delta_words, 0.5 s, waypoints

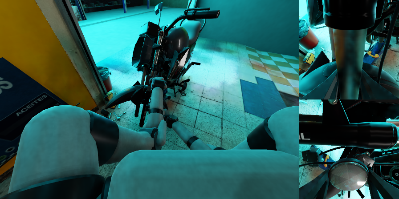R 37 593 528, -38 32 87, 18 -90 41, 55. L 11 453 628, -13 48 87, 97 24 1, 31. Base. Camera 1160, 0 73 69, 100 0 0

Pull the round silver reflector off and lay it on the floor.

R right 13 down 1 near 20 tipnear 3 tipright 1 close 42 L down 4 near 2 tipaway 0 open 45 B500500500
